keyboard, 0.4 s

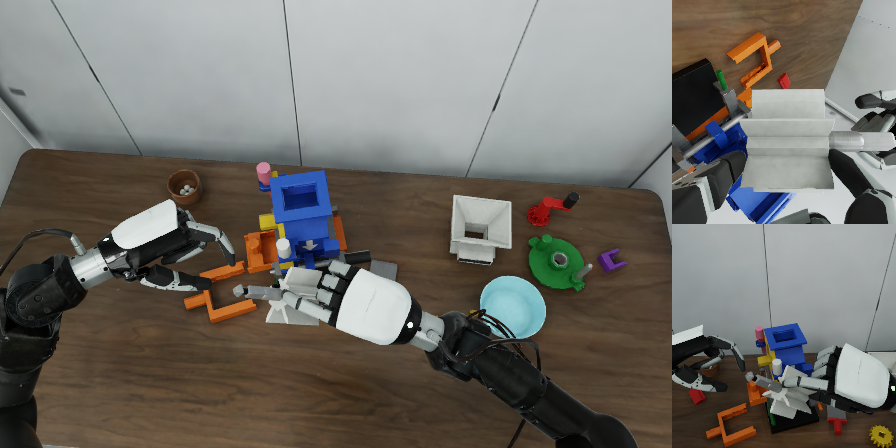R -41 745 241, -67 57 48, -70 -71 -13, 62, tips -11 115 183, -8 196 178, -16 123 108, -30 128 112, -51 130 118. L -168 727 279, 68 61 -41, 72 -44 54, 36, tips 48 133 169, 45 187 164, 39 129 100, 54 131 101, 76 130 103. Camera 1005, 0 90 44, 100 0 0

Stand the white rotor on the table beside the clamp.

R> a25 f29 w2 k8 q3 j8 x46 L> x3
